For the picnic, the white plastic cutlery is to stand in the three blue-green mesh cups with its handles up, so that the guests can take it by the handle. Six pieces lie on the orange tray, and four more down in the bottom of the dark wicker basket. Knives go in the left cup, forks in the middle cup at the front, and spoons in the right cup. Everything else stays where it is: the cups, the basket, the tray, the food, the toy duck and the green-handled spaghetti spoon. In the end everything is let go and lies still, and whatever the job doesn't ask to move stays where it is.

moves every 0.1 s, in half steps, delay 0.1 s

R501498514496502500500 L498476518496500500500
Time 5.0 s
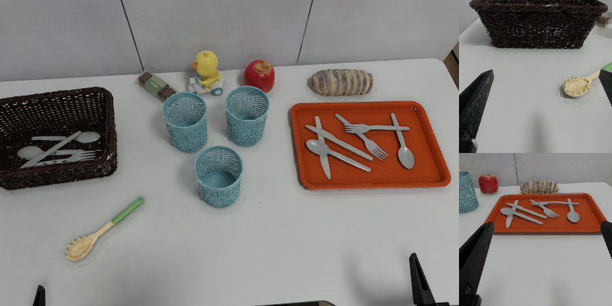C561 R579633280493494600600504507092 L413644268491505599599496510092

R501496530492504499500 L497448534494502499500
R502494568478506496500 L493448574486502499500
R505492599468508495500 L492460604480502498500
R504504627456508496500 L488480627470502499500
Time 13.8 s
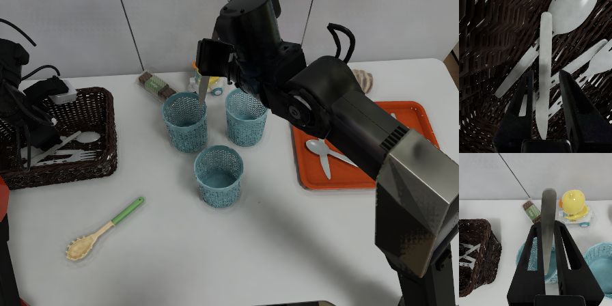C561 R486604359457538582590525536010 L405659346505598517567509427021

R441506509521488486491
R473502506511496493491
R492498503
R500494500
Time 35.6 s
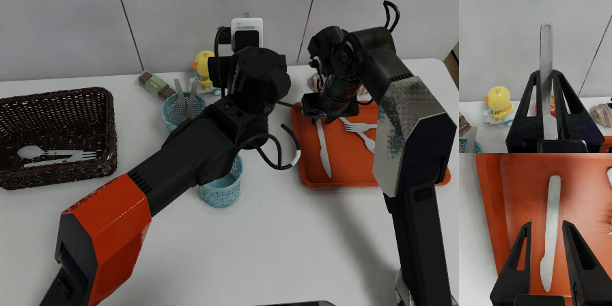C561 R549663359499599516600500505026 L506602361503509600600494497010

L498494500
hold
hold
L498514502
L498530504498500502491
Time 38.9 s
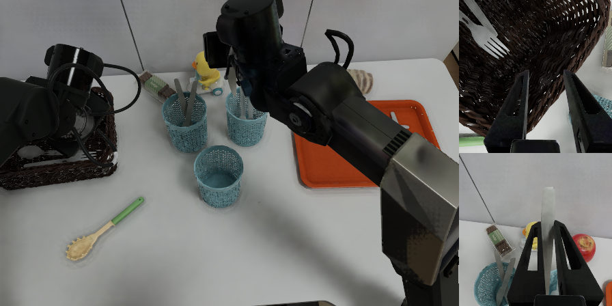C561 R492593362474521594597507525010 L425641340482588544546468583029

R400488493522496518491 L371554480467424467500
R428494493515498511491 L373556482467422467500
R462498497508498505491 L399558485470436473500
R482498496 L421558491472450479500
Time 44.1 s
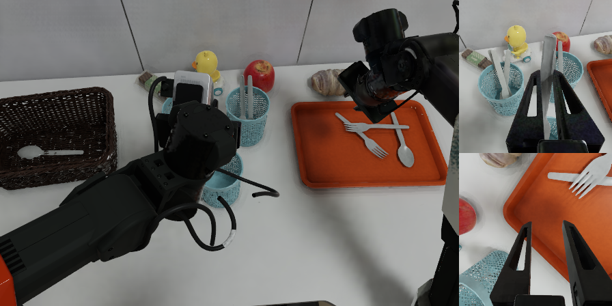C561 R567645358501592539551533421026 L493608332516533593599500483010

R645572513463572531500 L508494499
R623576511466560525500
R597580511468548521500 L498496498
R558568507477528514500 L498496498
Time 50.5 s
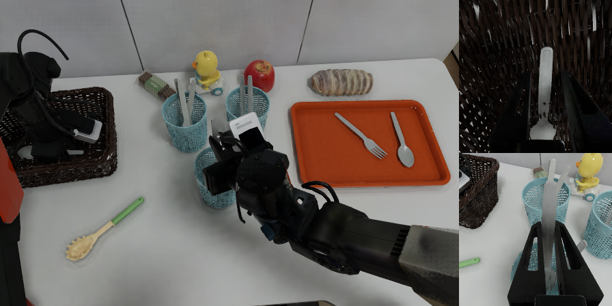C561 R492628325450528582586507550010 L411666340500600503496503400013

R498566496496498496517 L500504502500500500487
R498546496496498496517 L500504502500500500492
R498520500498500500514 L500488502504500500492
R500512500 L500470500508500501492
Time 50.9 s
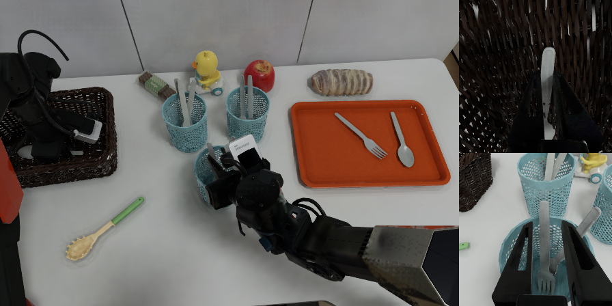C561 R491637324450529581586506551025 L411666341500600503496503400009

R503494494 L506432503520498502492
R507480489500498500500 L510398505532498503492
R526460484498498498500 L537382511540490504492
R543444486496500496500 L563384514544484504492
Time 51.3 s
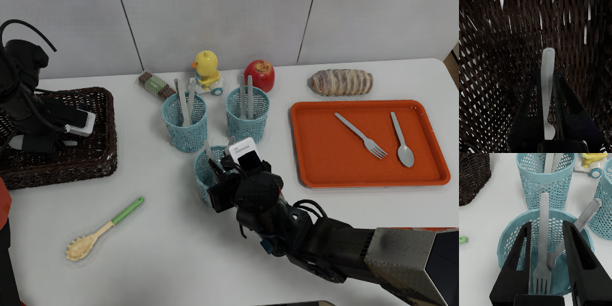C561 R493637322450533580586505551026 L413650342498598521501521402009

R577456509493508487500 L599394519548482498492
R603474534490514481500 L617402521549476490492
R630502554480522474500 L627404520550476482492
R639514563476528474500 L629406520551476475492
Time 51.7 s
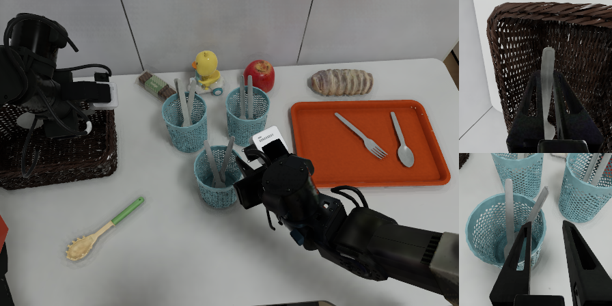C561 R511635325461548578588495547026 L433631347497586551520551416009

R642520569474532478500 L627406520549476466492
R642526569470532479500 L625404518548476460492
R642530569467534483500 L625404520545476452492
R642536569463534487500 L627404520543478444492
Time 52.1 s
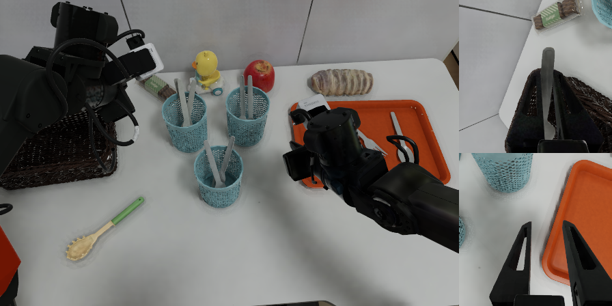C561 R537640336485568572594488531026 L457613351504565576552563443009

R644540570461534490500 L627412522542480438492
R646540572460536494500 L629430522536482435492
R644544570458534498500 L629458520531484431492
R644548570458532502500 L631476520527486428492
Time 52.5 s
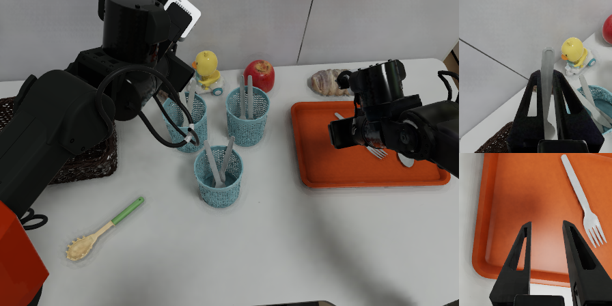C561 R563647347502586552598489515026 L481596356515535592586541470009

R644550570459532508500 L621496517521490430492
R644554568459530510500 L617504519518492431492
R621562557461524510500 L583508512511494451492
R600572547465520513500 L560506507507498469492
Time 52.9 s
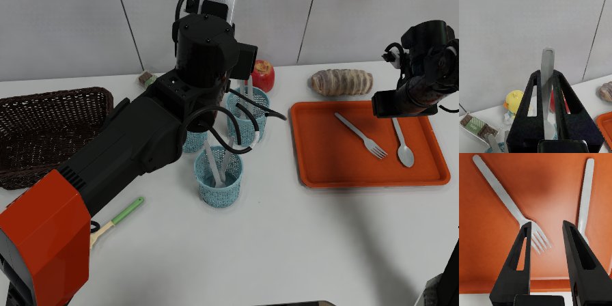C561 R587653358504596527600496501026 L502596360520516597598501479009

R561568532473512510500 L528498503505498484492
R536560519481508506500 L508492501505500494492
R515540509490504503500 L502494498
R506520505 L500496498
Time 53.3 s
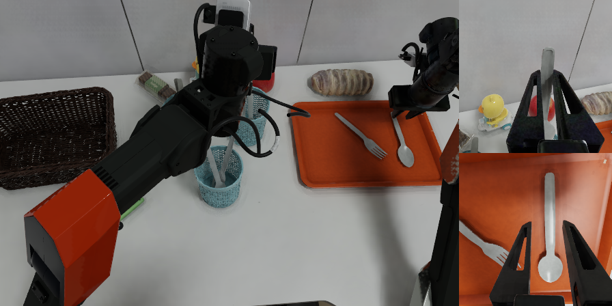C561 R595662362501599514600500495026 L505596361521513597598495480009

R502504502 L500496498
L500496498
L500496498
hold
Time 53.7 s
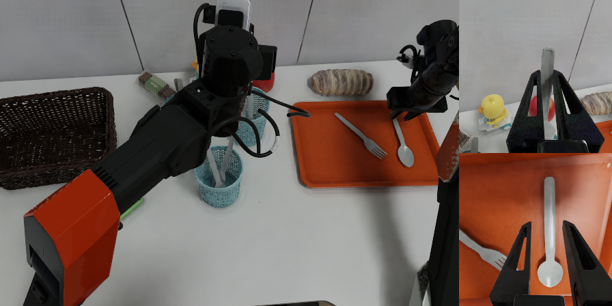C561 R595663362501599514600500495026 L505596360521512597598495480009

hold
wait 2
R502510500500498500500 L504518500496500502492
R506518501500496500500 L506538503493500505492
R506530497500494500500 L511580507487500511492
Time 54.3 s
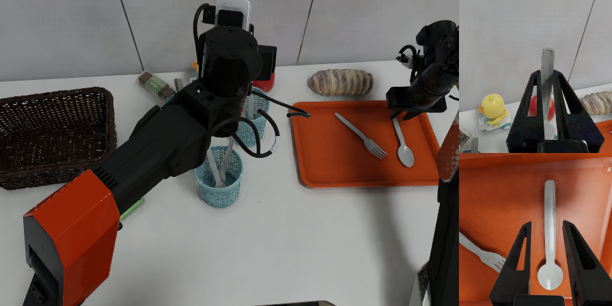C561 R595665362500599514600500497026 L505598361521514597598496480009

R508534497500496500500 L515612509482498516492
R507524493 L517628512480498520492
R505514494 L519638514478500522492
R505512494498500500475 L515622511480500518492
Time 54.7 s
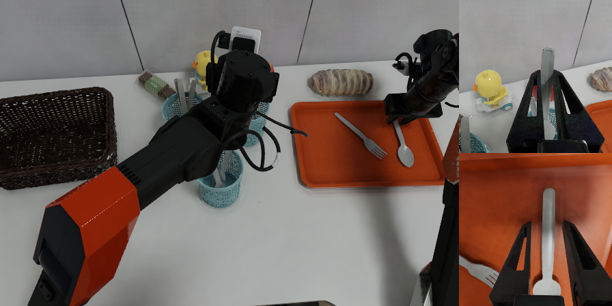C561 R595668363500599516600500499026 L508619362518527595598504480009

R503512494498500500475 L511604509484500517492
R503512494496500500487 L508568505489500511518
R501512494496500502492 L506542503493500505518
R498498496498498500492 L502520502498498504513
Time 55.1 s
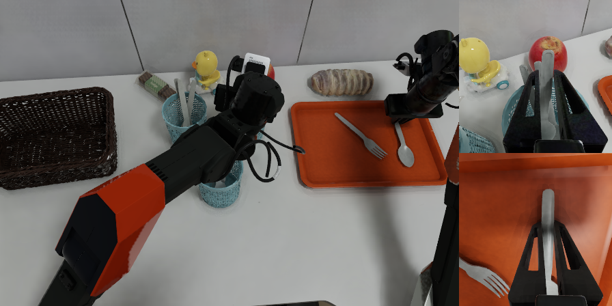C561 R596668363501599517600500499009 L510634364516536592597510479024

R494484495500498500492 L502510500
R468450499510494499492 L501492492
R447418505522490498492 L499480486500502500500
R413390506534484499492 L483460468498504500500
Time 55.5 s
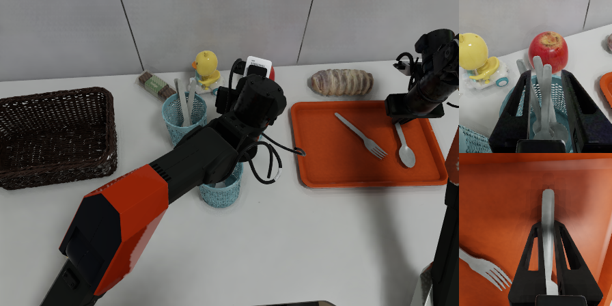C561 R593663362500598520600499501009 L510634363515536592597511480025

R391382506542482502492 L466440455498506500500
R379380501546480504492 L427444445498506498507
R378380497546478504492 L397460440496506498507
R378380495545478508492 L365482441494502499509
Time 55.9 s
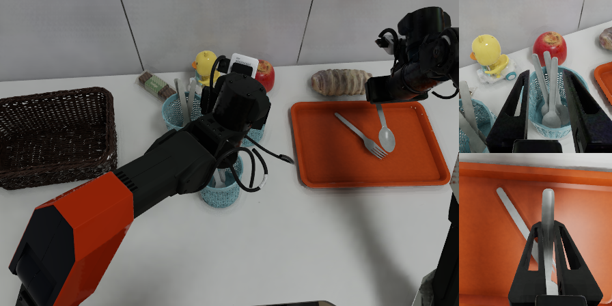C561 R572644365495589545599499513009 L499624353521538590596509474031

R378382497543478510492 L355488440494500499506
R380386495543478512492 L351494438494498499509
R380388495543478516492 L351494438494498499507
R376392493541478518492 L353492438496494498509
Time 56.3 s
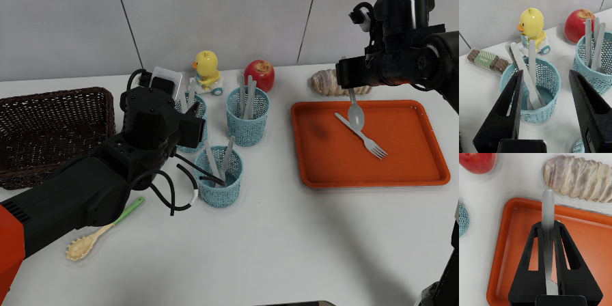C561 R549624366480572567596502527009 L472622341523542588596507472042

R376396495540478520492 L353490440496490496506
R368416494540476522492 L355490440496488496509
R362432493542474526492 L351490440498482496507
R362460489538474528492 L359494441498480496509
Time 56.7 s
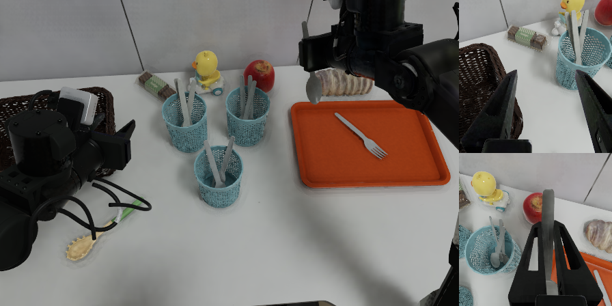C561 R525606367460545580591506542009 L444620330518542589598503479053

R366476490534476527492 L369494444498478496506
R401490489522482518492 L403496459498482496505
R432500492513486511492 L434498472498486498500
R468506497505494507492 L469500487498492500500
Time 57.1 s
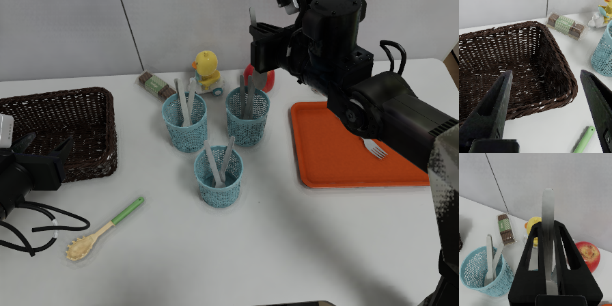C561 R505602366445523580583509555009 L425618321510542590599500489059

R488504499 L486504497
R494502497 L496504500
R496498498
R498498498
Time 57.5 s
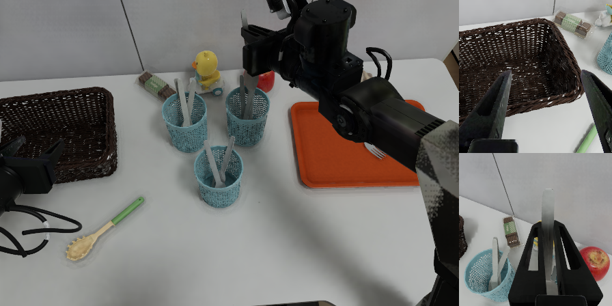C561 R504603366444522580583510555009 L424618321508543590600500491059

L498504500
hold
R500514498
R500530496
R503570492
R503596488498498498492
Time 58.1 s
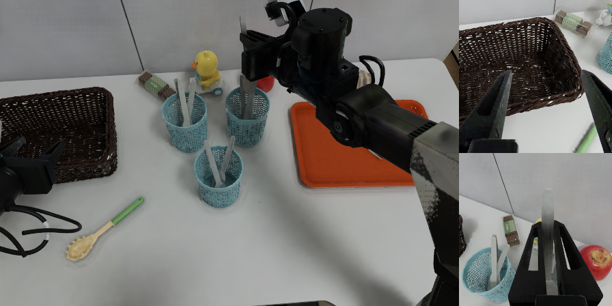C561 R504608366444520580583510555009 L424619321508543590600500491059

R503616486
R503618488
R503608490
R503598492494498497492
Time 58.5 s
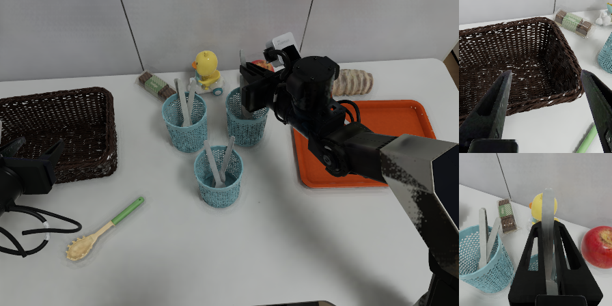C561 R504628363443521580582510556009 L424619321508543590600500491059

R501564494496498498518
R500542496498498498518
R500518498500498500514
R500510500
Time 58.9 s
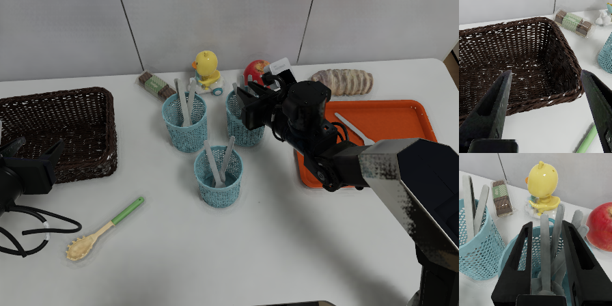C561 R504636363443522579582510556026 L424619321508543590600500491059

R504494496
R509478491
R528464482497502494500
R546448478495506488500
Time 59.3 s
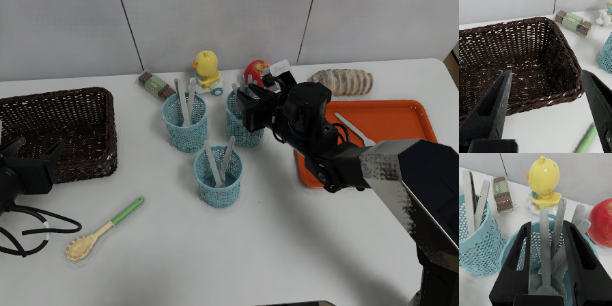C561 R506636360443526578582510556026 L424619321508543590600500491059

R578466487484508472500
R606488500475512462500
R629514512466514457500
R637532517460512452500
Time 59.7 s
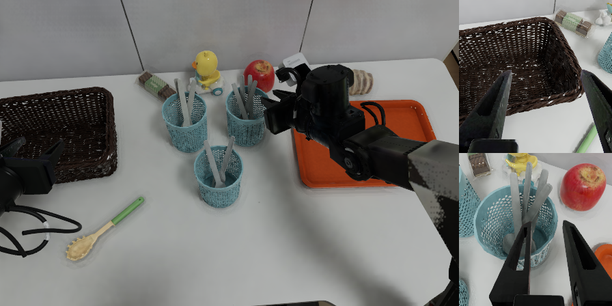C561 R523638358458555572586498551026 L424619321508543590600500491059

R641544521452510455500
R640554525446510459500
R638564527443508467500
R636572527438506472500
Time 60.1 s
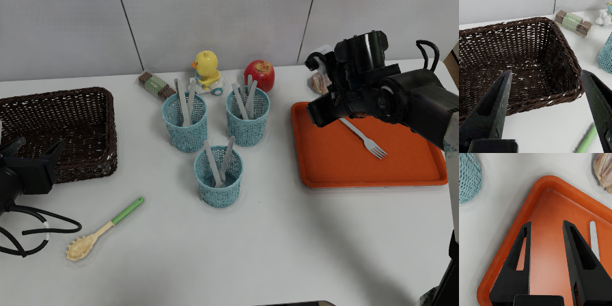C561 R549647359482586548585489551026 L424619321508543590600500491059

R614578525444504481500
R592582523451504487500
R557574517466504495500
R527560515480502498500
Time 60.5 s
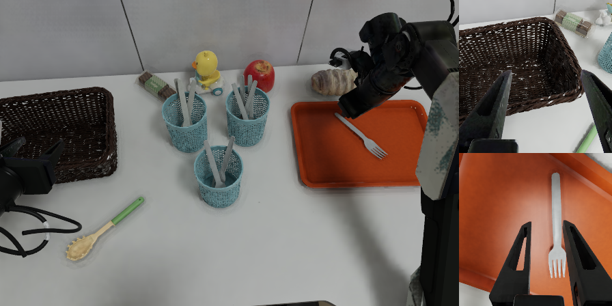C561 R566659362492598519585497552026 L424619321508543590600500491059

R512534505490500499500
R506512505
hold
hold
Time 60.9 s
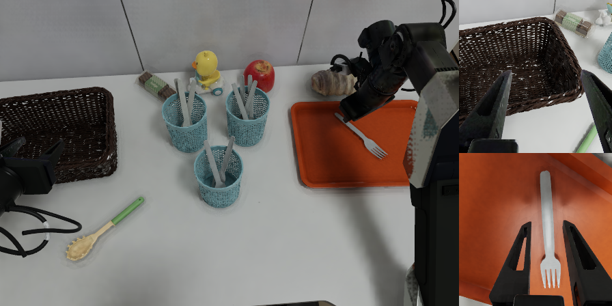C561 R567663362492599514585499552026 L424619321508543590600500491060

hold
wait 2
R502508502500496500500
R502518502498492500500
R502530500496492500500
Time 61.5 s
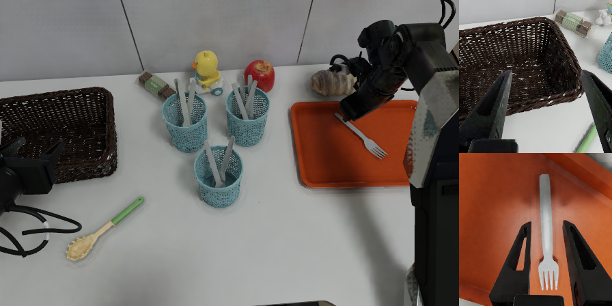C561 R567664363492599514584499555026 L424619321508543590600500491060

R504540500496492500500
R504536498494494499500
R502524496
R502514498498500500474
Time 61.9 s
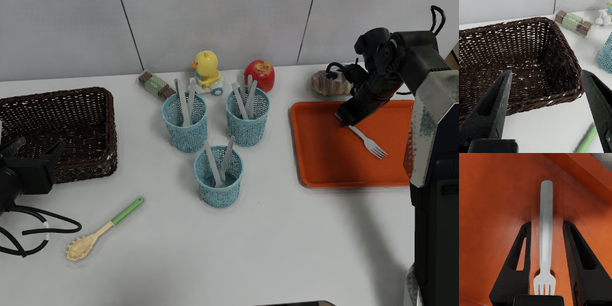C561 R567668363492599513581499558026 L424619321508543590600500491060

R502512498498500500474
R499512492494500501487
R499512492494500501492
R499498492498500500492
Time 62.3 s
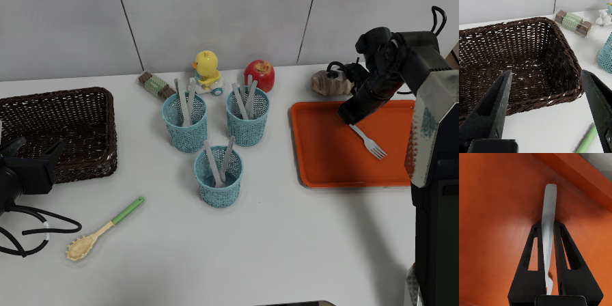C561 R567668364492599515581498558010 L424619321508543590600500491060

R499482494500500500492
R489446489510500501492
R477412492524500500492
R450384479538500500492
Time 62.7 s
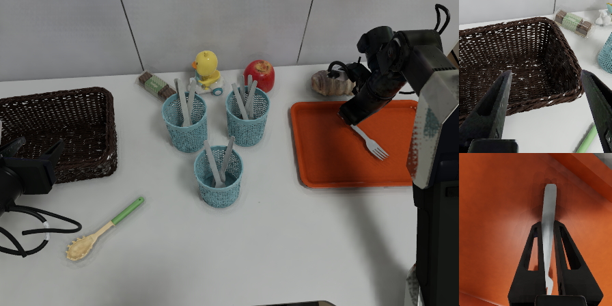C561 R567663362492598518582496557010 L424619321508543590600500491060

R421372467544496500492
R398372450546492504492
R393374446550494507492
R393378442549494513492
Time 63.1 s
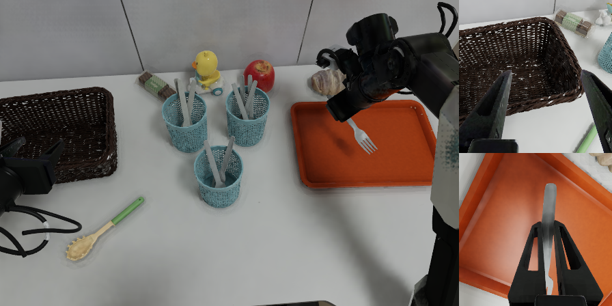C561 R551643357491589545582481554010 L424619321508543590600500491060

R391380440547492516492
R393380442546492522492
R389382442544490526492
R389388440539490532492
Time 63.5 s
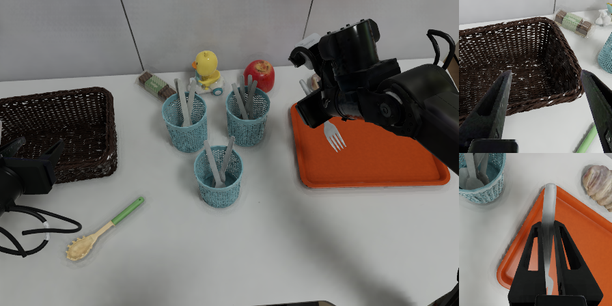C561 R530623348479570568583476550010 L424619321508543590600500491060

R389392438539490538492
R383414435536488543492
R380434431534486549492
R382462431527486551492
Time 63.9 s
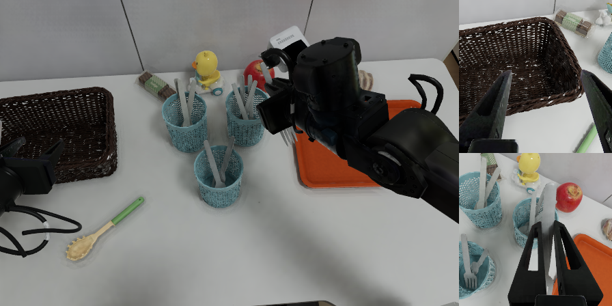C561 R508605338458540581586489550010 L424619321508543590600500491060

R386480431523486552492
R415494446513488537492
R441502460506490523492
R471500483503496512492
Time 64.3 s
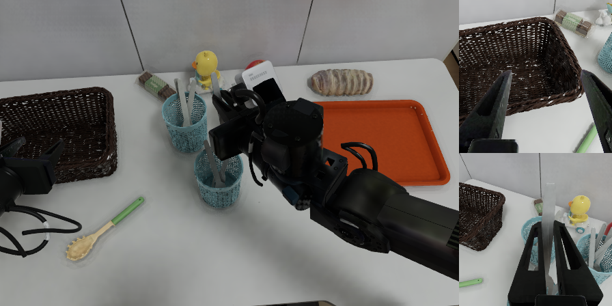C561 R491602329444517581583507555010 L424619321508543590600500491060

R489504493
hold
hold
hold
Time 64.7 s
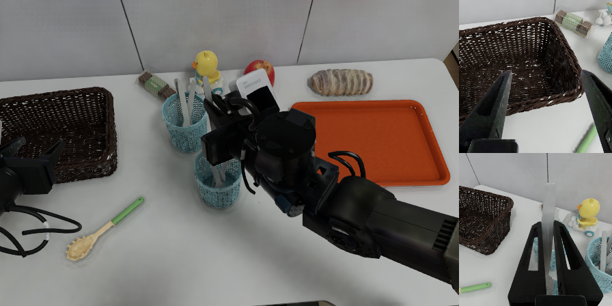C561 R490602328444516581583508556010 L424619321508543590600500491060

hold
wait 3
R500516498
R500532496
R503572492
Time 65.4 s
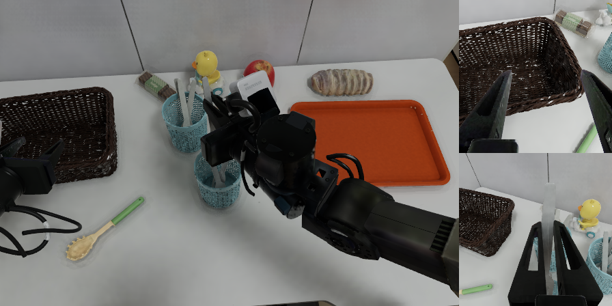C561 R490604328443514581582509556010 L424619321508543590600500491060

R503602490498496498492
R505626490497496494492
R505632490497496494492
R503612490497496494492
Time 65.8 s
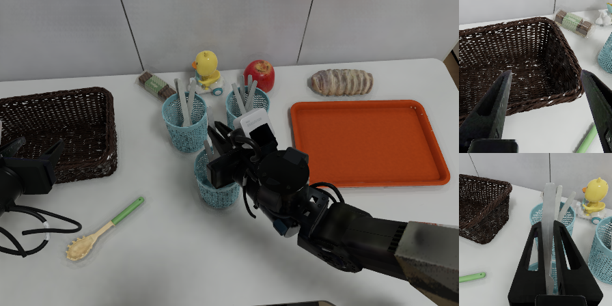C561 R491622326442513580581510557010 L424619321508543590600500491060

R501600492497498494492
R498566496498498496518
R500546498496498496518
R500522500498500498514
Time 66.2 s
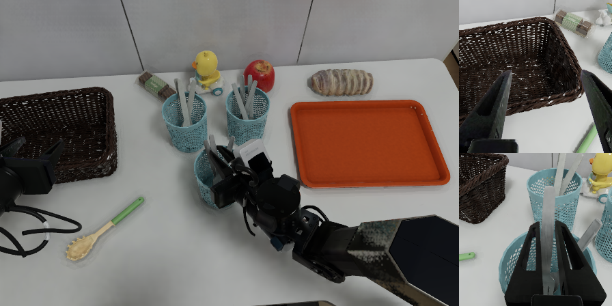C561 R491636325441515579581509558024 L424619321508543590600500491060

R500508500
R505492494
R509478487
R527444470500498500508
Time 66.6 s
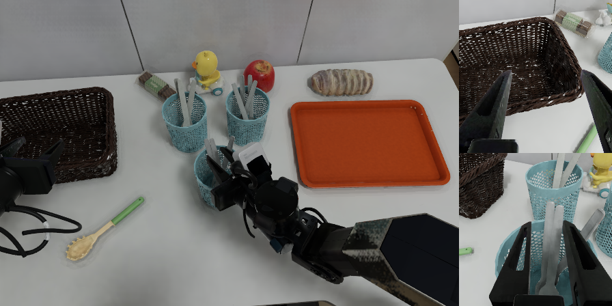C561 R492637324442517579581508558026 L424619321508543590600500491060

R544414456502496502508
R568394442505496507523
R582392433505496509519
R571416444503498506519
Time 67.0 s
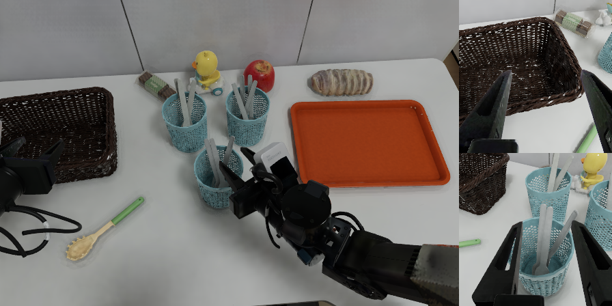C561 R502624315441520578580507559050 L424619321508543590600500491060

R554432459505498507510
R528462476504498504505
R511480489
R502492496
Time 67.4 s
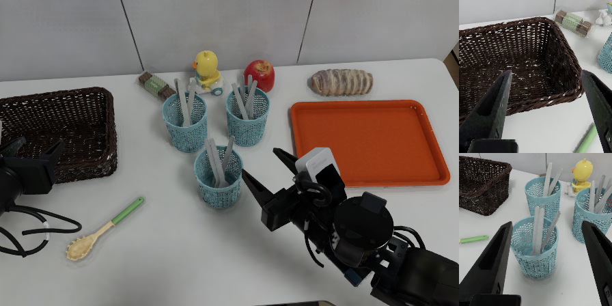C561 R509616310440516578580508559060 L424619321508543590600500491060

hold
hold
hold
hold
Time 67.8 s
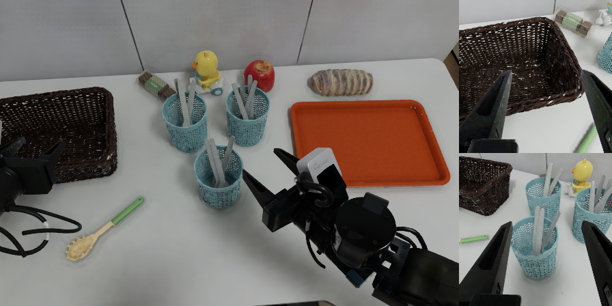C561 R509616310440517578580508560060 L424619321508543590600500491060

hold
hold
hold
hold
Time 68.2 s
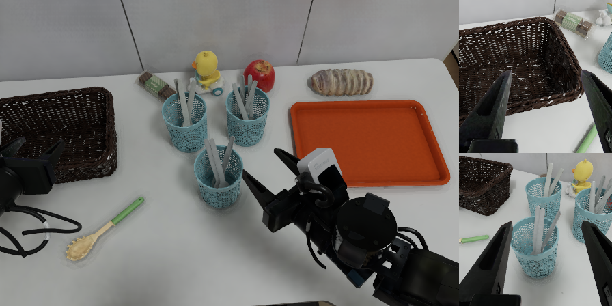C561 R509616310440516578580508560060 L424619321508543590600500491060

hold
hold
hold
hold
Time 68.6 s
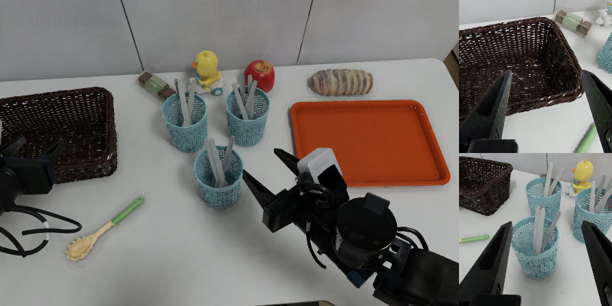C561 R509616309440516578580508560060 L424619321508543590600500491060

hold
